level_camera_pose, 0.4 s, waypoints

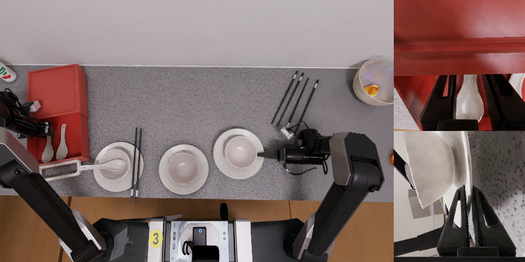R 236 795 145, -94 32 8, 33 94 5, 6. L -565 818 225, 0 100 1, 99 0 17, 29. Camera 843, 0 96 28, 100 -1 0
R559699286406532508533594505006 L359704306500600501599500517029

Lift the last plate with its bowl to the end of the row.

R568700274407535508534594498000 L359704306500600501599500517030
